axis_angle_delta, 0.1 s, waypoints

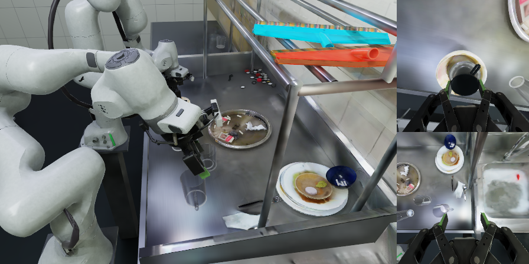R 368 -275 357, 48 2 -88, 2 -100 0, 87. L 333 515 81, 10 -1 -99, 26 -96 4, 72. Camera 284 -774 850, 11 79 -61, 99 -13 1

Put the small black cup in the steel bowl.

right position: 0.0 0.0 0.0; gripper: 8.7
left position: -0.2 -0.1 -0.1; rotation: -0.44 0.82 -0.36 0.1; gripper: 8.7
